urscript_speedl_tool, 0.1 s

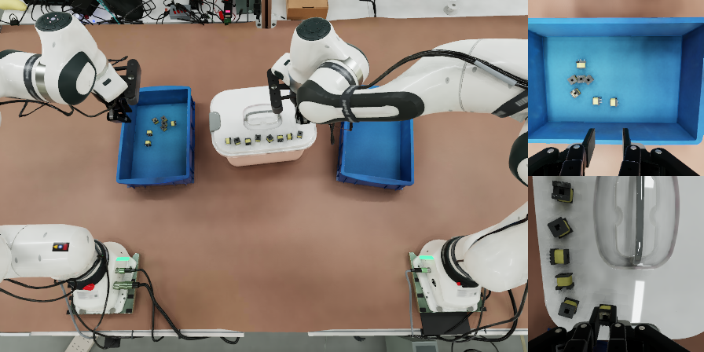R 104 849 504, 2 100 0, -13 0 99, 15. L -419 828 503, 0 100 -1, 6 -1 -100, 34. Camera 1040, -1 94 35, 100 1 0

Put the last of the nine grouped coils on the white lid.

speedl(in_tool([-0.004, 0.001, 0.020, 0.00, 0.00, 0.00]), a=5) # right
rq_move(255) # right
speedl(in_tool([0.000, 0.000, 0.000, 0.00, 0.00, 0.00]), a=5) # left
rq_move(160) # left
